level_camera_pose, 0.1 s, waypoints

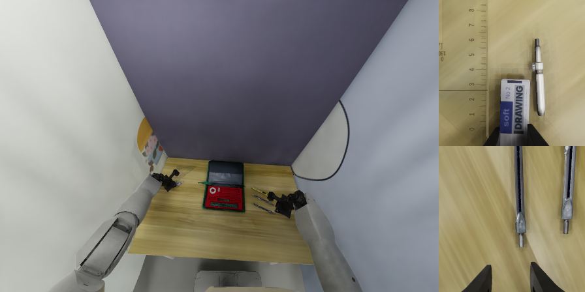R 333 837 284, -22 97 13, 49 -1 87, 26. L -329 927 483, 29 91 30, 72 0 -70, 17. Base. Camera 944, 0 73 69, 100 0 0
R583709321478597513549499587026 L418732371529591530572500430017 B500500500

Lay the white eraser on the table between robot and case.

R583709321477596514549499587027 L420729372529591530572500430012
